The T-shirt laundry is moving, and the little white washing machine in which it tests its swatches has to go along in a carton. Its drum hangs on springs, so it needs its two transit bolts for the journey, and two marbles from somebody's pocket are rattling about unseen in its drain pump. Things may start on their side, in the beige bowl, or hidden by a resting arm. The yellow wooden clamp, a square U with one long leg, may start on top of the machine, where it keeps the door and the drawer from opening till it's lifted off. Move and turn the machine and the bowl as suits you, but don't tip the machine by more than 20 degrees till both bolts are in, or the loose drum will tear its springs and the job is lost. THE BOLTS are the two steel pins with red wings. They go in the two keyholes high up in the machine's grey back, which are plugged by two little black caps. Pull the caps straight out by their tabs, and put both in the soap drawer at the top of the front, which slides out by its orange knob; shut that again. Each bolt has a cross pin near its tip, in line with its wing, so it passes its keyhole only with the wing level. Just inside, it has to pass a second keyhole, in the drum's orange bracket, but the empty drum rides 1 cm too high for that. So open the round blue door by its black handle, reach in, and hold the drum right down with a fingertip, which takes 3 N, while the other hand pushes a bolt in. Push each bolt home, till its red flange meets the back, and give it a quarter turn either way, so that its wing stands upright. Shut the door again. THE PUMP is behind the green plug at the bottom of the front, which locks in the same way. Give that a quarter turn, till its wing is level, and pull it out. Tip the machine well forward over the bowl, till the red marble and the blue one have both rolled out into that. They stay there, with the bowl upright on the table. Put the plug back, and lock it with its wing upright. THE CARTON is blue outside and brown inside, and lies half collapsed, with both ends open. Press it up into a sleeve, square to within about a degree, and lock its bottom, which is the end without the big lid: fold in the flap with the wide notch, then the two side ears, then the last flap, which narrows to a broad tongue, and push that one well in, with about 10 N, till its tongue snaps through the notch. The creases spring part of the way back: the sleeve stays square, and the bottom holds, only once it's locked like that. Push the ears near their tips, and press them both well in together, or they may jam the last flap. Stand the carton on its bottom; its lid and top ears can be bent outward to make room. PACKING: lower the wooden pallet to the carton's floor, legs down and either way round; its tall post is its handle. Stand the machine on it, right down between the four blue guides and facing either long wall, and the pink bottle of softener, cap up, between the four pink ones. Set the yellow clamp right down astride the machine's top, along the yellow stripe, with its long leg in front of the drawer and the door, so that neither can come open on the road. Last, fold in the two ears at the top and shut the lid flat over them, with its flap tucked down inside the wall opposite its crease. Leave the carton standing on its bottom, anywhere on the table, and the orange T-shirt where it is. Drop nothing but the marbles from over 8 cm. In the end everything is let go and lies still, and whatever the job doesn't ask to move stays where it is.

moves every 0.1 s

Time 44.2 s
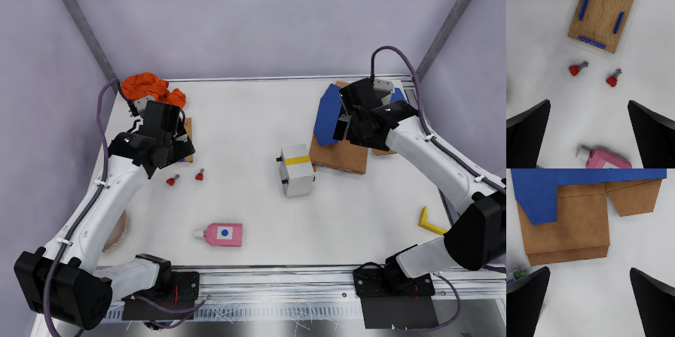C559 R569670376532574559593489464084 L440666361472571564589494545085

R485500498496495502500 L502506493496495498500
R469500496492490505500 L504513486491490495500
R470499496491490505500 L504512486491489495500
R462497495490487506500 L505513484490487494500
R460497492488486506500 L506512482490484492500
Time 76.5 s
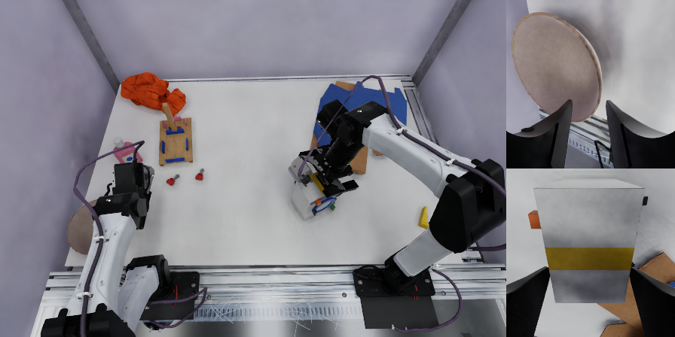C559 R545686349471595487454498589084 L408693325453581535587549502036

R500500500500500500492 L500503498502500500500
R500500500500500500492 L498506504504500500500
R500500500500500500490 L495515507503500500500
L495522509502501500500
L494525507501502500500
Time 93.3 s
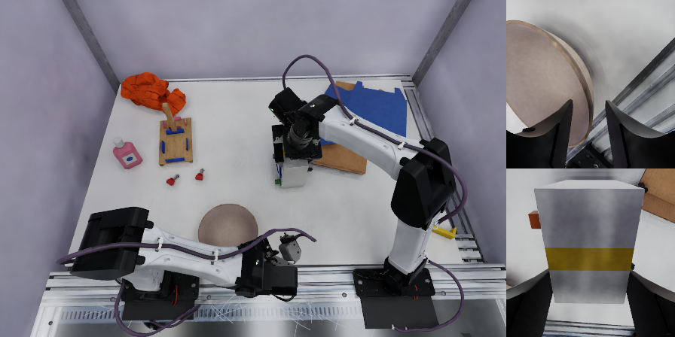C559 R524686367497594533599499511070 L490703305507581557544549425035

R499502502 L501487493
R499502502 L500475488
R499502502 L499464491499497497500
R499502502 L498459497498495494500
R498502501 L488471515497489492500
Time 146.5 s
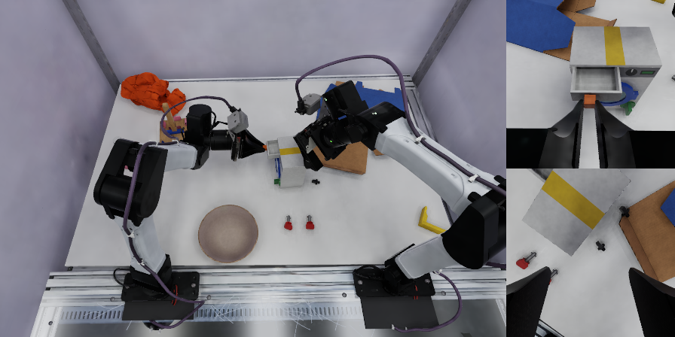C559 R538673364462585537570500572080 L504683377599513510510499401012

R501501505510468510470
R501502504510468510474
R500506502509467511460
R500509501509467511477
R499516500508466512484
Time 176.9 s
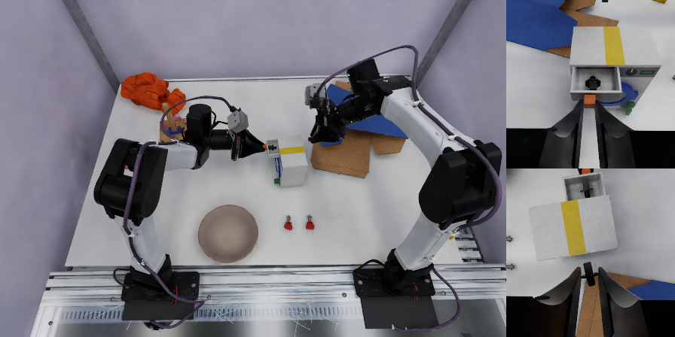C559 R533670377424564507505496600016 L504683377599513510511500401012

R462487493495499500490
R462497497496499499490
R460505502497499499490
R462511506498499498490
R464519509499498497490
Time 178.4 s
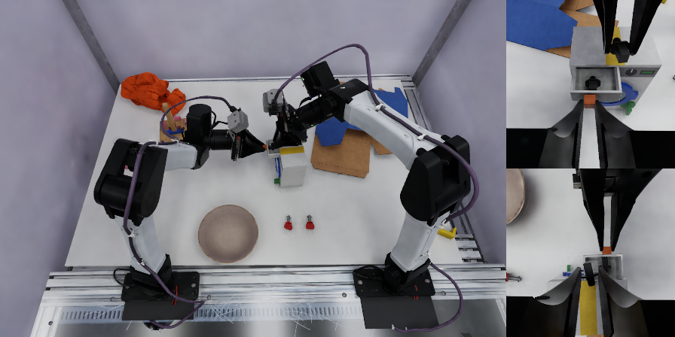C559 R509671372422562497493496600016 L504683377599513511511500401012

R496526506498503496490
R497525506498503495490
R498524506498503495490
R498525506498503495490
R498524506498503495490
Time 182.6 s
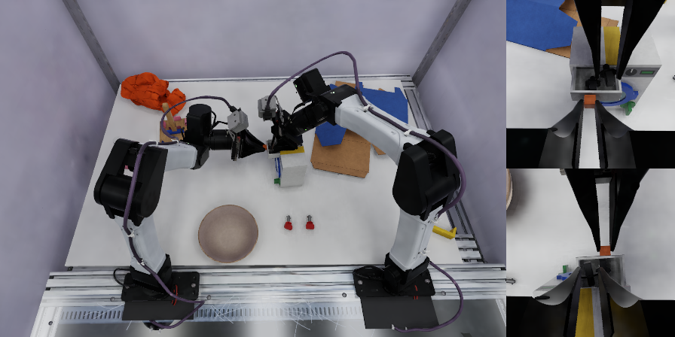C559 R508679374425566497496499600016 L504683377599513510511500401012

R499499499500500501514
hold
hold
R500500500501500500489
R500500500501500500488
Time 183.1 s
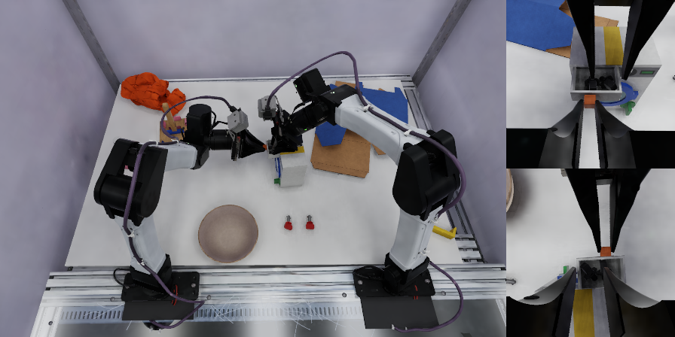C559 R508678374424565497495499600023 L504683377599513510511500401012

R500500500501500500491
hold
hold
hold
hold
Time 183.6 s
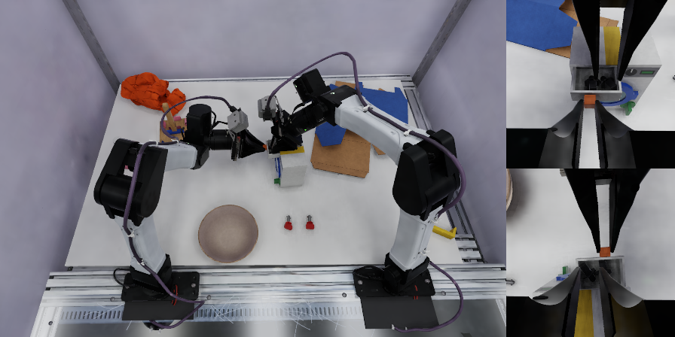C559 R508679374424565497495499600018 L504683377599513510511500401012

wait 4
R501497499
R502495498499500499500
R504486499498505497500
R506477500497509496500
R506470503498516494500
R506466505500522493500
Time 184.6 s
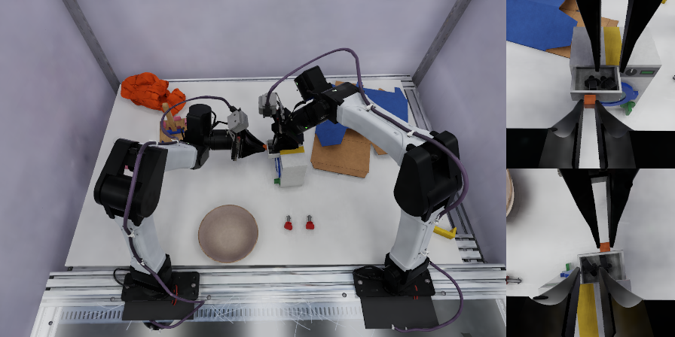C559 R509676374426567501503502600018 L504683377599513510511500401012

R508472503500526491500
R509479501500529490500
R511487502499531489500
R513494503498532489500
R515500503496532489500
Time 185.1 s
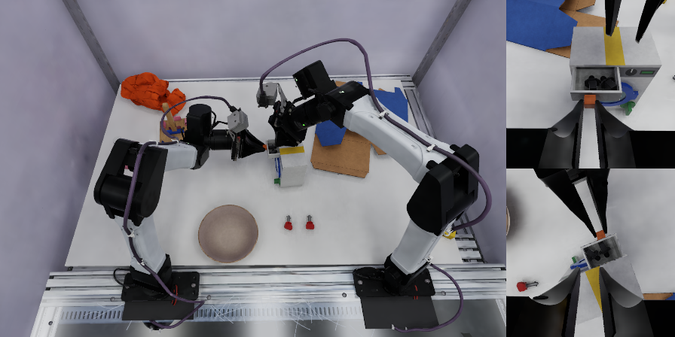C559 R511668372436574521531500595018 L504683377599513510511500401012

R516502502496533490500
R517503500495533490500
R518502497494533490500
R518501496494533490505
R519501496493533490505
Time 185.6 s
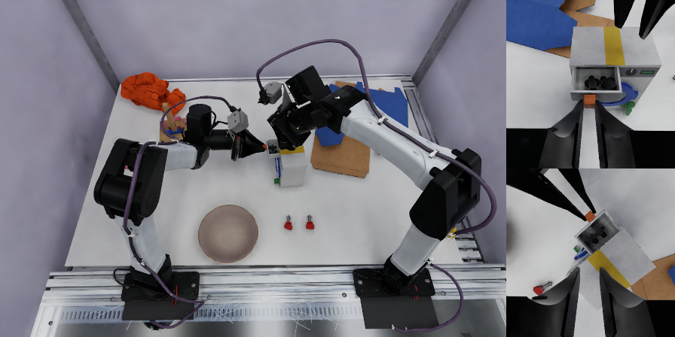C559 R515669370454582533560501580021 L504683377599513510511500401012

R519498496493533491535
R517495498494533491532
R516496499494532492540
R515500499493532492532
R515508499491532492526
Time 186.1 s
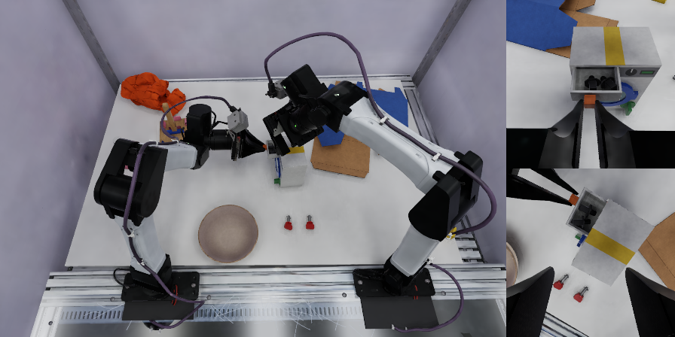C559 R519666368470587539583503556079 L504683377599513510511500401012

R515513499490532491510
R513516499490532492500
R511516500491532493500
R510516501494527493500
R508516502496520494500
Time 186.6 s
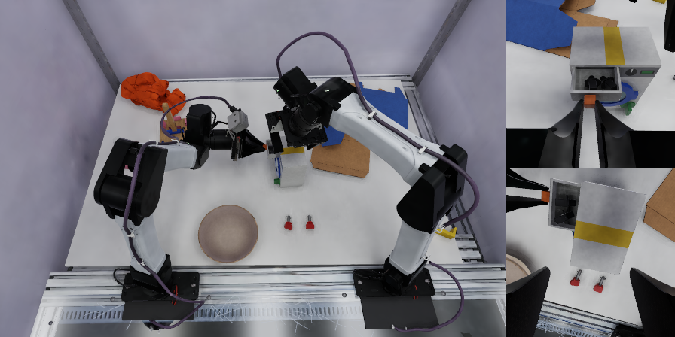C559 R521671367485593535596505527084 L504683377599513510511500401012

R507515502497515494500
R506514503498512494500
R507517502497510493500
R508519502497509492500
R508519502497508492500
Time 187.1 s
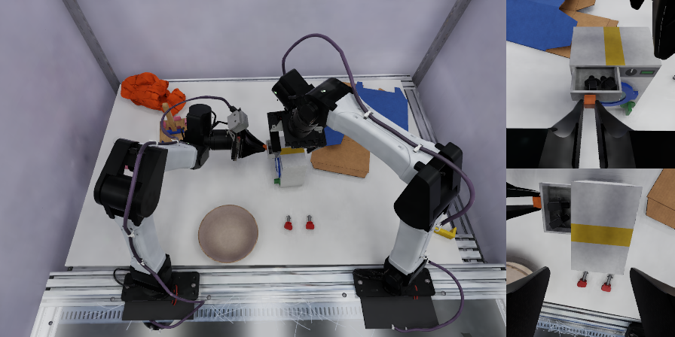C559 R521673367488593534598506518084 L504683377599513510511500401012

R508516502498507492500
R508515502498505492500
R509514502498504492500
R508513501498503492500
R508512501499503492500
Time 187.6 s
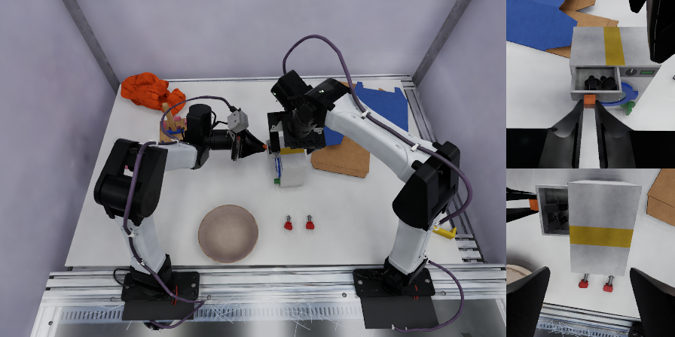C559 R521674367490594533599505515084 L504683377599513510511500401012

R508512501499503492500
R507510501499503493500
R505506501499502496500
R503501501
R501497501
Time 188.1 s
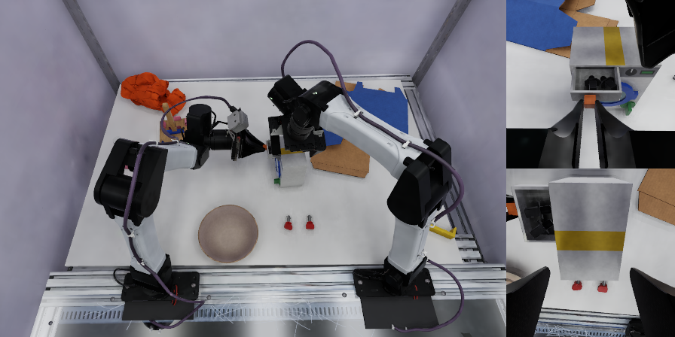C559 R523677367497595532599499513084 L504683377599513510511500401012

R499496501
R499496501
R499496501
R499497501
R499497501
R499497501
R499497501
R499497501
R495503506503500503500
R491508510505500504500
R488512513507500506500
R491513510505500505500
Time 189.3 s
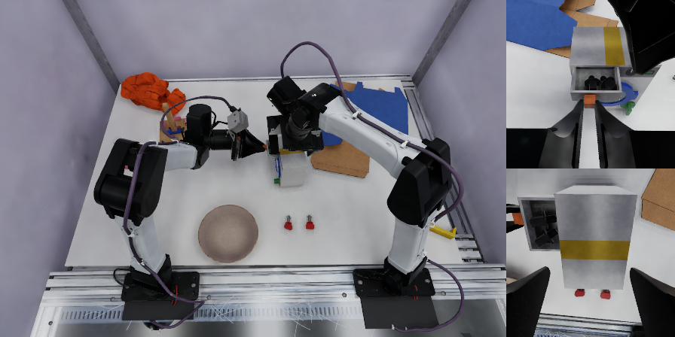C559 R522680369495594534599500512084 L504683377599513510511500401012

R496512505503500503500
R499507502502500502500
R501507498500500500500
R503508496
R503508495499500499500
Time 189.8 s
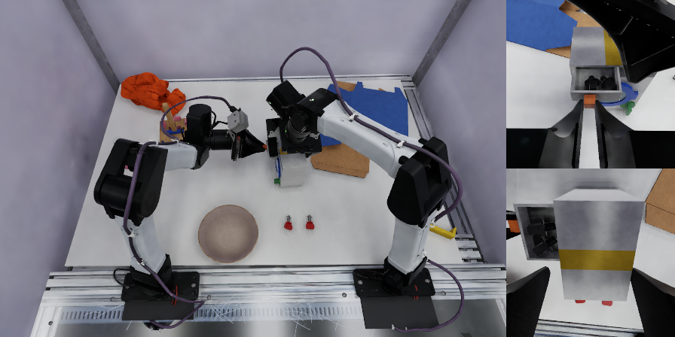C559 R522683370495594535599501512084 L504683377599513510511500401012

R505509493
R504507494499500499500
R504505496
R502502498
R502501498
R502501498
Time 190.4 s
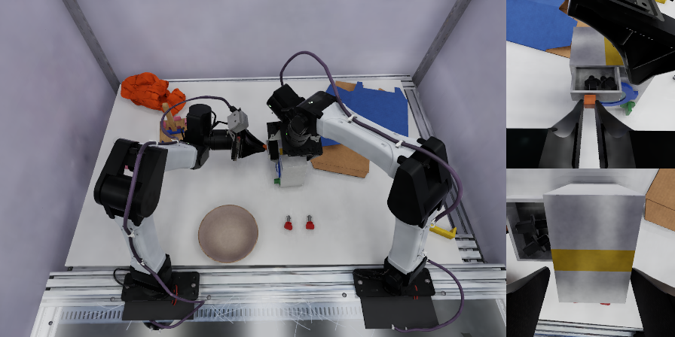C559 R522685369496594533599499512084 L504683377599513510511500401012

R502501498
R501501498
hold
hold
hold
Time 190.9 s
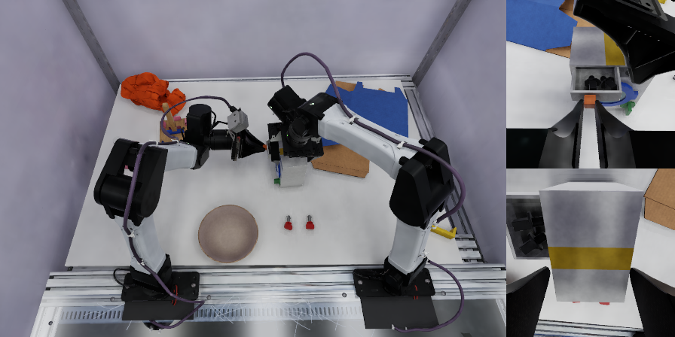C559 R523685368496594534599500512084 L504683377599513510511500401012

R500500500500500500491
R500501500500500500491
R500501500500500500493
hold
hold
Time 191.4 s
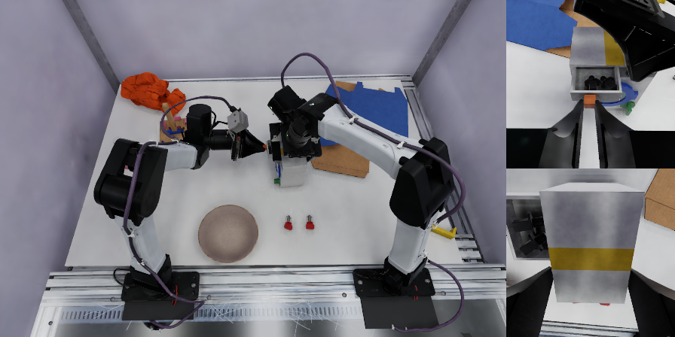C559 R523685368496594534599500512075 L504683377599513510511500401012

hold
R500500500500500500491
R500500500500500500491
R500500500500500500494
hold
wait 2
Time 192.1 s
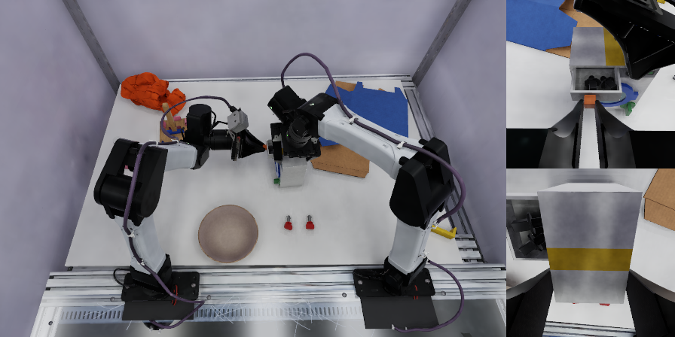C559 R523685368496594534599500512070 L504683377599513510511500401012

R500499500499500500460
R500500500499500500460
R500500500499500500460
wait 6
L503500500
L506500501
L508500501
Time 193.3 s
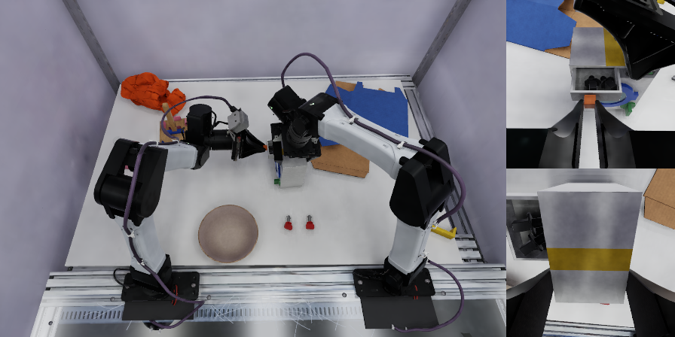C559 R523685368497594533599499512070 L504683377599513510510499401012

L510500502
R498500502 L512500503
R498500502 L513500504
R498500503 L513500505
R499501504 L514500506
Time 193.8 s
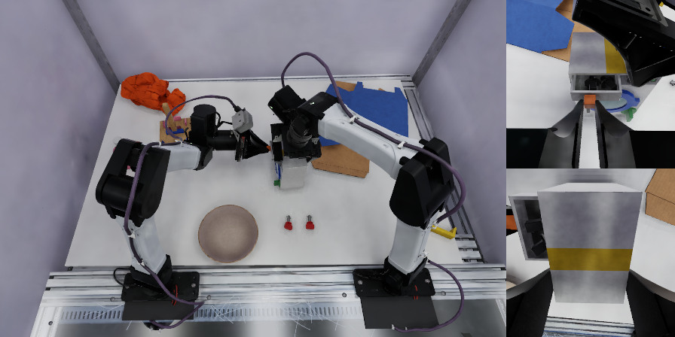C559 R523685367496595532599500512070 L507682376599514510511497401012

R499501505 L514500506502499500490
R499501504 L515500506
R499501504 L515500506
R500501504 L515500506
R500501504 L512500506
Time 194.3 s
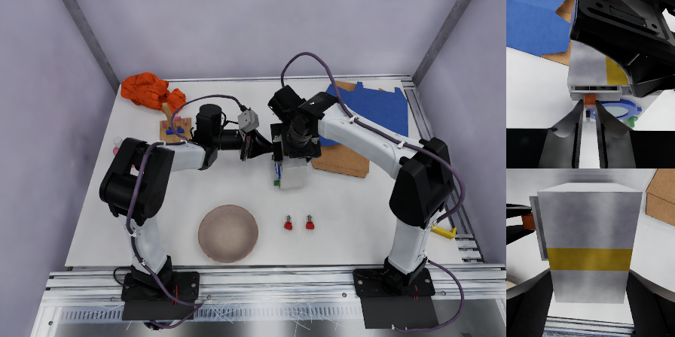C559 R523685367496595532599500513070 L510682377598514511511498401012

R500501504 L509500506
R499501504 L507500505
R500501503 L506500505
R500500503 L506500505
R500500503 L506500504
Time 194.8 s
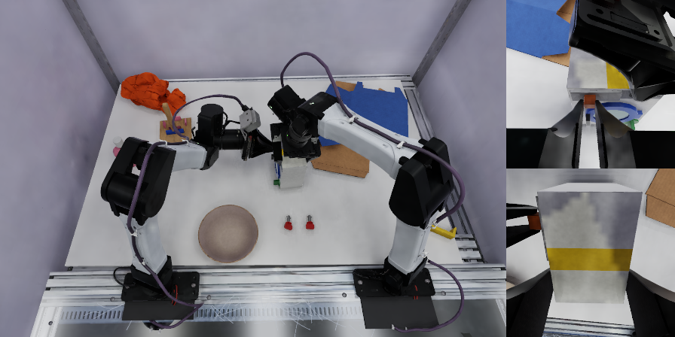C559 R523685367496595532599500513070 L511682377598514511512498401012

R500500502 L505500504
L503500502
hold
hold
hold
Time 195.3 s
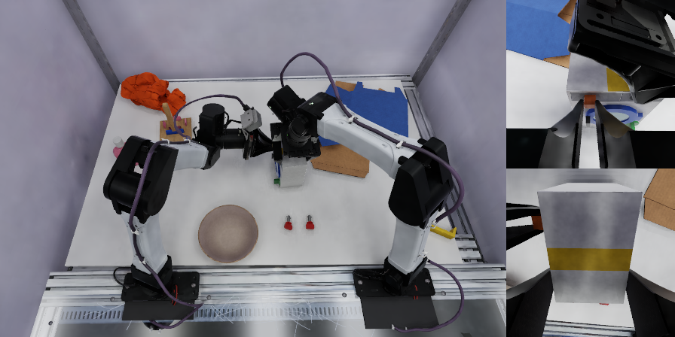C559 R523685368497594533599499513070 L512683378598513511511499401012

hold
L501499500500500500515
L501499500500500500515
L501499500500500500514
R500499498 L497502500
R500499497 L496504500
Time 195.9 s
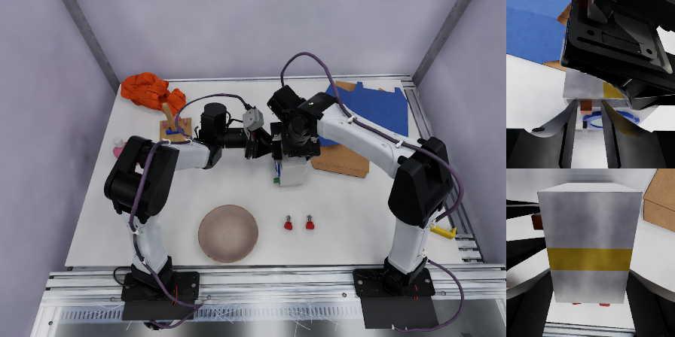C559 R523685369497594534599499512070 L513682378599513511511500401025

R500499497 L496504500
R500499497 L496504500
R500499497 L496504500
R500499497 L498504499
R500499497 L498504498
R500499497 L498504498
R500499497 L496504498
R500499497 L494503498
R500499497 L486513495499501504500
R501499498 L480519494499502506500
R501499498 L478523491499503508500
R501500498 L484516491500503506500
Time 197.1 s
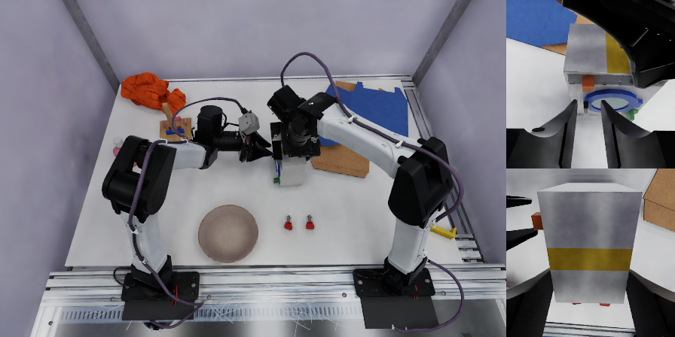C559 R523685369497594534599499512070 L508687378598519511512498401025

R501499498 L489514493500503505500
R501499498 L493512495500503504500
R501500498 L493511497500502504500
R501499498 L494511499500502504500
R501500498 L495510501500501503500
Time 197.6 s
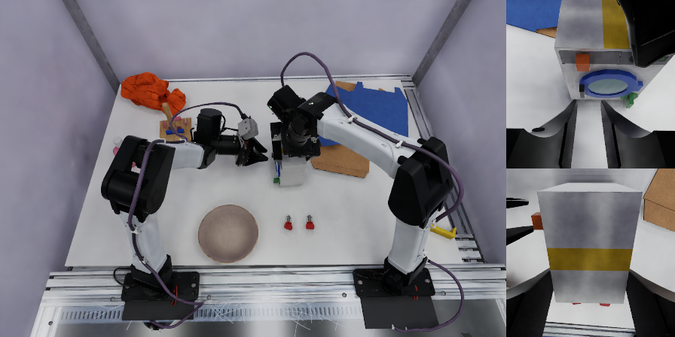C559 R523685369497594534599499512070 L506692376597524510510499401025

R501500498 L495510502500501503500
R501500498 L495510504500500503500
L495512505499500503500
L496510506499500503500
L498507506
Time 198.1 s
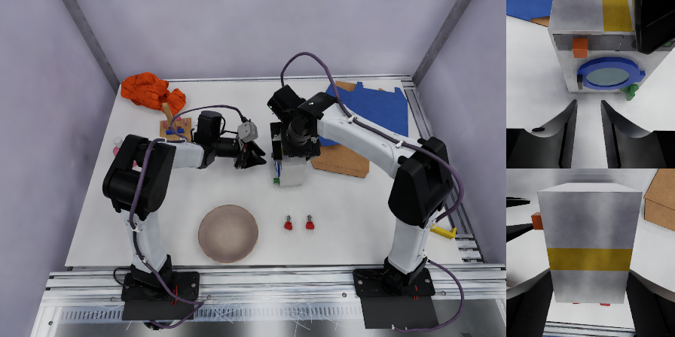C559 R523685369496594534599499512070 L505696376596527508510497400025

L498502506
L499500506
L499500506
L499499507
L499499506
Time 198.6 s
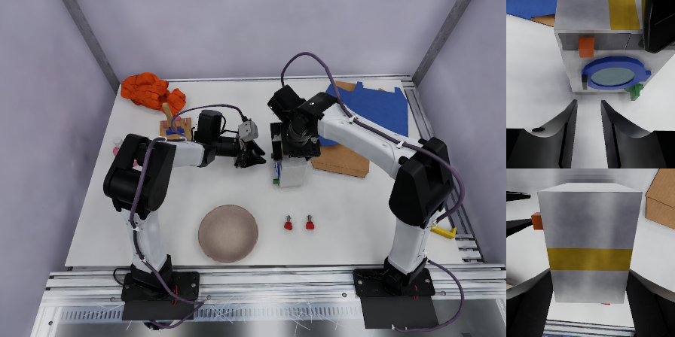C559 R523685368496594533599500512070 L504695377596527509509498400025

L499501503
L499502501
hold
hold
hold
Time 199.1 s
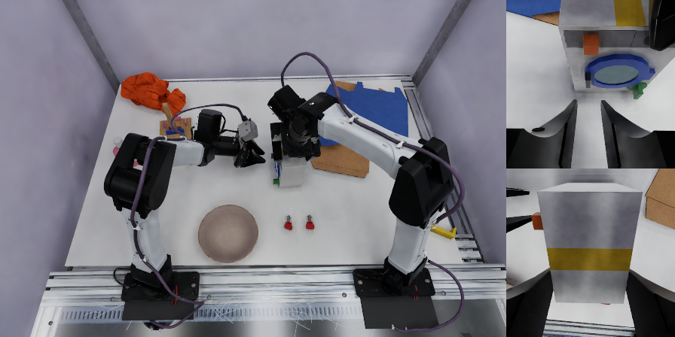C559 R523685368496594533599500512070 L504696377596528509510498401025

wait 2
L505499502501499500500
L509499504501498501500
L512498505
L512498506
L514497503
L514497500
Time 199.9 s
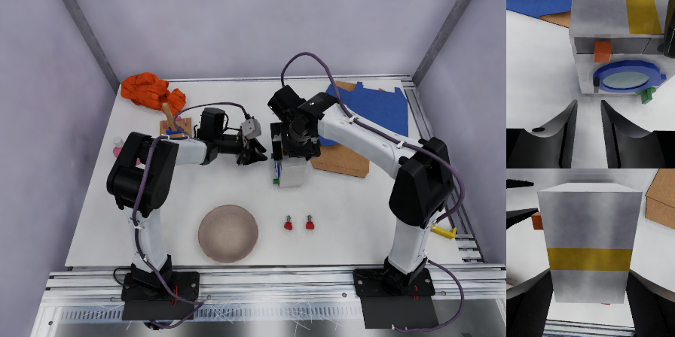C559 R523685368496594533599500512070 L506696380595530511512499401025

L514497498
L514497498500501499500
L511496499
L508497500
L506497499
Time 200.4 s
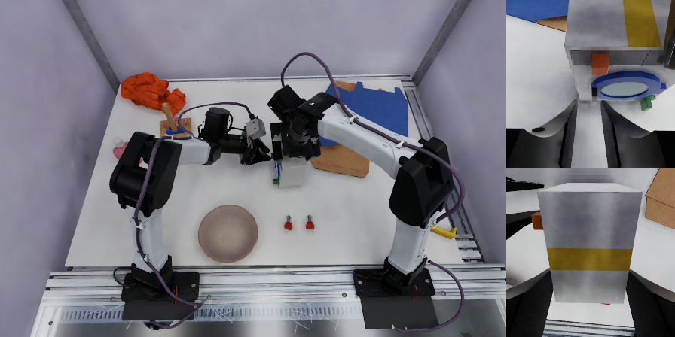C559 R523685368496594533599500512070 L508696380595530511511500401025

L505497499
L505497499
L505497499
L505498499
L504498499
L502499500
hold
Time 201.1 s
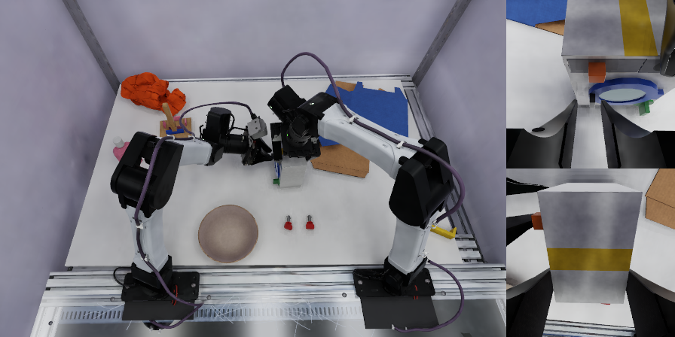C559 R523685368496594533599500512070 L510696379595529510511499401025

hold
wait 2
L501501499
L503500498
L503500498
L502500498
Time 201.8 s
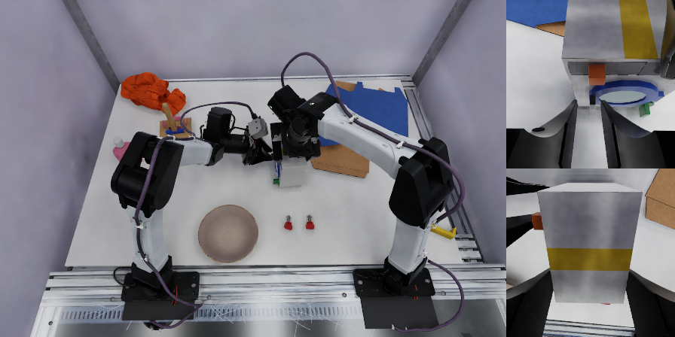C559 R523685368496594533599500512070 L510695379595529510511499401025

L501501498499501500492
L500501499499501500492
L500501499499501500494
hold
L500500498
L500500498
L500500498499500500493
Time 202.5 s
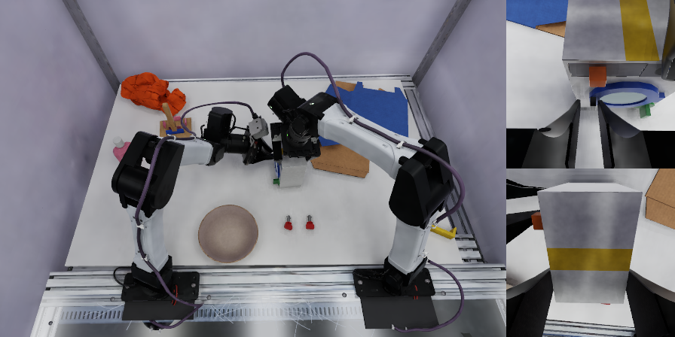C559 R523685368496594533599500512070 L511696379595529510511499401018

L500500498500500500493
L500500498500500500495
L500500498
L500500498
L500500498
L500500498500500500487
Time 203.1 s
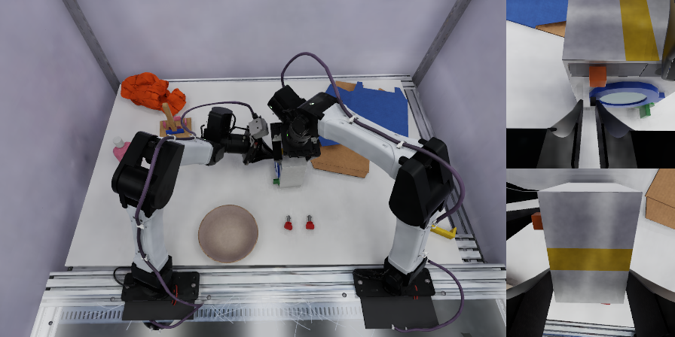C559 R523685368496594533599500512070 L511696379595529510511499401010

L500500498500500500487
L499500499500500500493
L498500500500500500495
L498500500500500500495
L499500499500500500495
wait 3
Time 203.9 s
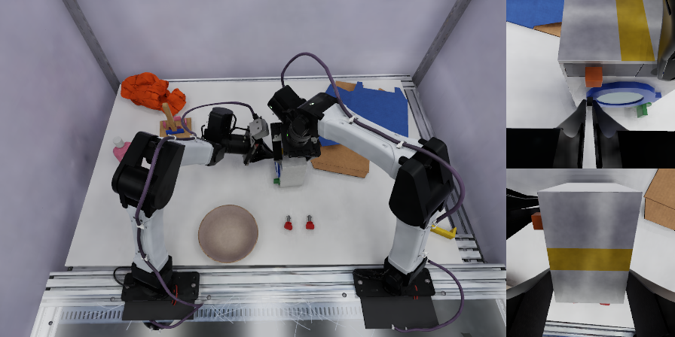C559 R523685368496594533599500512070 L511696379595529510510499401006

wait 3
L494500497500492500495
L488500496500484500495
L484500495499477500495
L483500497499474500495
R501499504 L484499498499472500495
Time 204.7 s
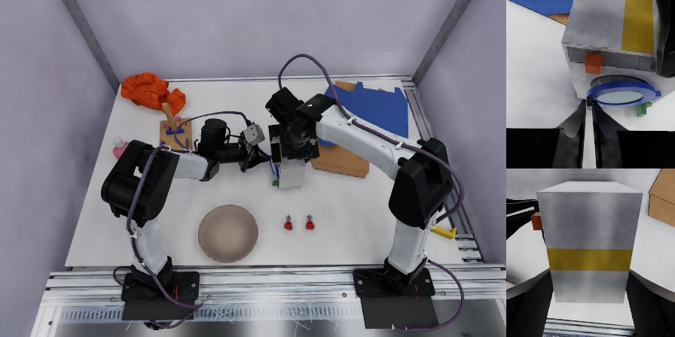C559 R522685367496594533599499514070 L507696376592528529530500405006

R502499504 L484499497499472500495
R502499504 L485499496499471500495
R502499504 L485499494499472500495
R501499504 L485499491499472500508
R501499504 L484499488499472500500
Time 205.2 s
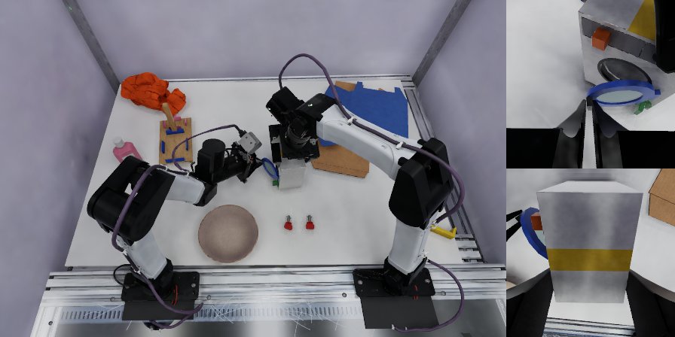C559 R522685367496595532599500514070 L501696372577529557560501420006

R501499504 L485499484499474499500
R501499504 L488499485499477499500
R501499503 L491499487499481499500
R500499503 L494499492499487499500
R500499503 L496500493499490499500
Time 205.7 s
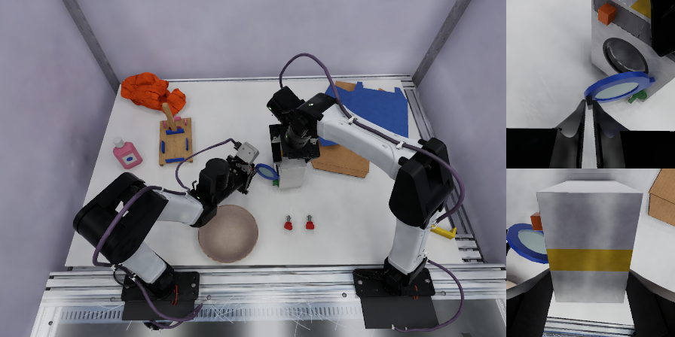C559 R522685367495595532599500514070 L498695366562530573576501435007

R500499503 L497499493500491499500
R500499503 L498499492500491499500
R500499503 L498499492500491499500
R500499503 L498499492500492499500
R499499503 L498499492500492499500
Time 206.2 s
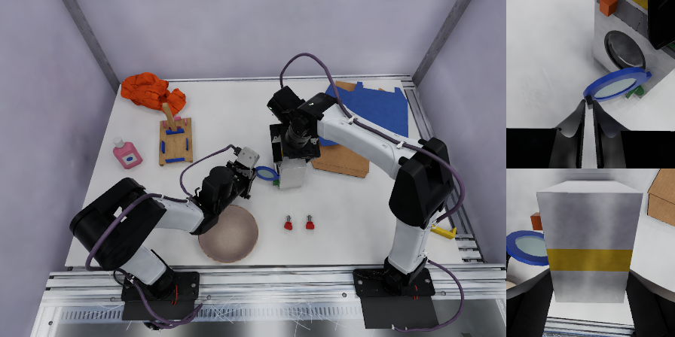C559 R522685367496595532599500513070 L497695363555530578582501442008

R499499502 L498499494500493499500
R499499502 L499499497500495499500
R499499502 L499499500500497499500
R499499502
R498499502
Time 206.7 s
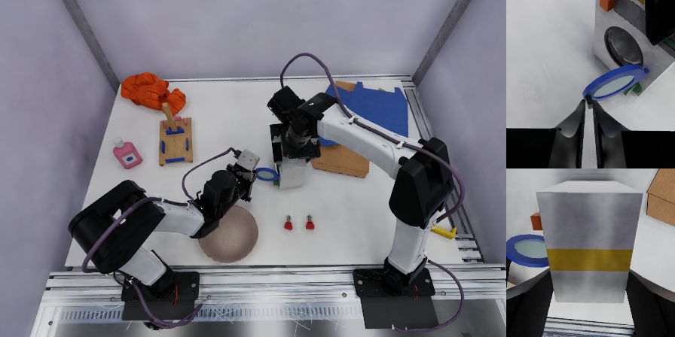C559 R523685367496595532599500513070 L497695362553530580583500445008

R498499502
R498499502
R498499502
R498499502
R498499502
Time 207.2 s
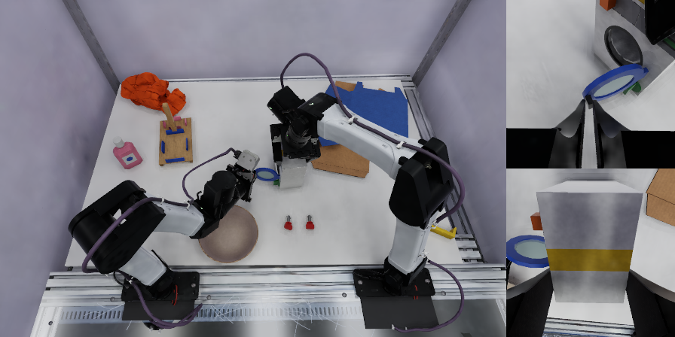C559 R523685367496595532599500513070 L497696361552530580584500445008

R498499502
R498499502
R499499501
hold
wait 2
R499499501501500500514 L500499500500500500514
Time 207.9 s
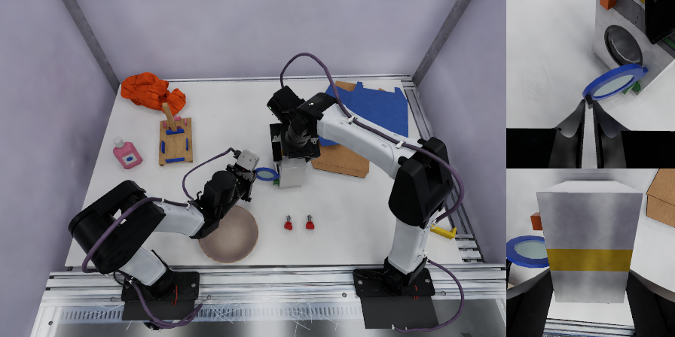C559 R523685368496594533599499512070 L497696362552530580584500446008

R499499500501500500509 L500499500500500500509
R499500499500499501508 L500499500501500500507
R497503491496498502500 L501498501
R497505486494498502500 L501498501
R498506486493498502500 L501497501
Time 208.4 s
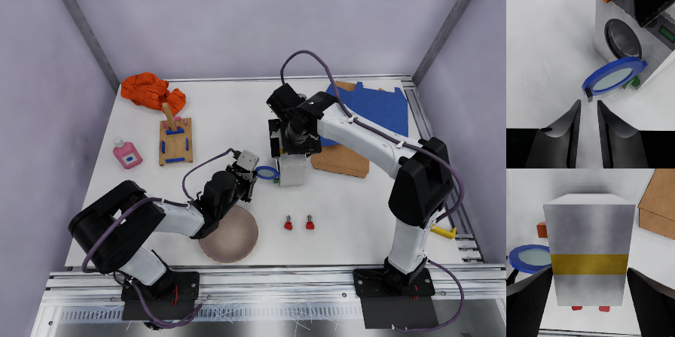C559 R523683371498592539599498511078 L497696361551530580584500446017

R498506486493498502500 L501497501
R500505488494498501507 L501497501501500500507
R501505489495499500507 L502497501501500500507
R502504492497499499505 L501497501501500500505
R503502495 L501497501
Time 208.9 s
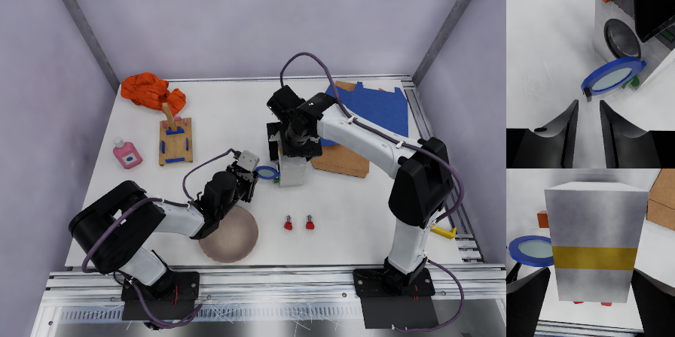C559 R522685368496594533599500512084 L497696361551530580584500446023

R502500498 L501497502
R502498500 L501497502
R508488492498500497500 L497489496501501499500
R515479483494500494500 L494480490
R519469474497504494500 L494469489502507500500
